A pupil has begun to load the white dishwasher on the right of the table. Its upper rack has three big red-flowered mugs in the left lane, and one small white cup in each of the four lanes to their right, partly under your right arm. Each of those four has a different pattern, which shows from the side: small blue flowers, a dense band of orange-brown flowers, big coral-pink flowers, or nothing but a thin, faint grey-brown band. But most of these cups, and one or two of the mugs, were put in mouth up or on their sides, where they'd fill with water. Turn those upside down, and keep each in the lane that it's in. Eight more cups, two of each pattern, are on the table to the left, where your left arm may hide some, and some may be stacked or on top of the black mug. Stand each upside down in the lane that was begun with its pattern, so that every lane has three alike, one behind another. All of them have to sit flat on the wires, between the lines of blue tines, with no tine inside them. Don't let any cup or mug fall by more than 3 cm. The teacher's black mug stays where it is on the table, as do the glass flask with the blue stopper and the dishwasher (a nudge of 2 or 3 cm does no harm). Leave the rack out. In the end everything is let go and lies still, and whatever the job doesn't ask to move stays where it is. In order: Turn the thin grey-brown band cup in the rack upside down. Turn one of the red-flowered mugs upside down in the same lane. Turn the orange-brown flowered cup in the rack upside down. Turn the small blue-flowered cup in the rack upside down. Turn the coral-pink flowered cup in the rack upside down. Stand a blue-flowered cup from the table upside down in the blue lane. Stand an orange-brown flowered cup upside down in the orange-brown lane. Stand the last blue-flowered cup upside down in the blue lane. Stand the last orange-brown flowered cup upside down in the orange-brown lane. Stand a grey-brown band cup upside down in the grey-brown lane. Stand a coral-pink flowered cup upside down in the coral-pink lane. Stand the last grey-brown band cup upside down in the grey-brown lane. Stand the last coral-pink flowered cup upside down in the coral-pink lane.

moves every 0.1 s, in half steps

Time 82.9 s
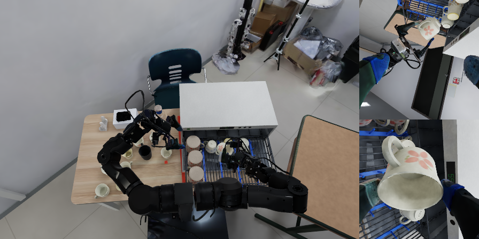C560 R550751349459566563506434575066e592684279 L500717348567573490492521597091e426698322

R399446516544432505490
R403442512544432505490
R411440510546432503490
R415438507544432501490
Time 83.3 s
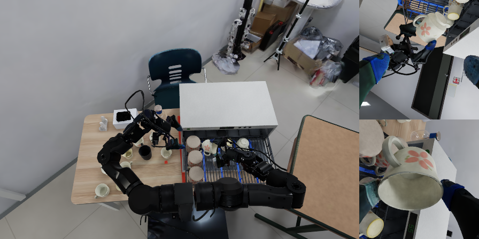C560 R531742350430549551476415548066e594691283 L500717348568573490492521597091e426698322

R416436503544430499490
R418436497542428497490
R420436493538428496490
R430444492533434492490
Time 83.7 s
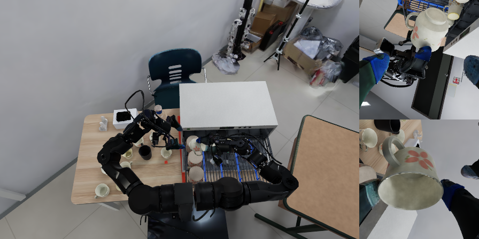C560 R515732348412543522458410507066e593703293 L500717348568573490492521597091e426698322

R438450492529438490490
R454468491519450487490
R467482490511460485490
R484492493505478490490e480518537
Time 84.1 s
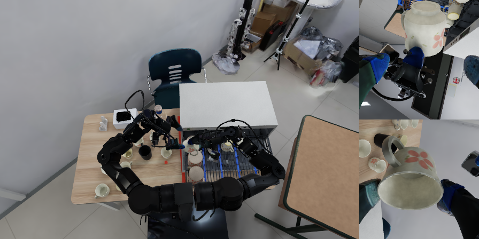C560 R507728346414551498450415482066e588712307 L500717348568573490492521597091e426698322

R492492499502492498490e491512513
R500492502
R498496498
R498496498
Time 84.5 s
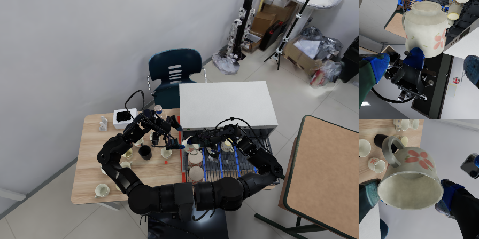C560 R507727346414551497450415481066e587713308 L500717348568573490492521597091e426698322

R498496496
R498496498
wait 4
L507512488504498500500
L513522477506496500500
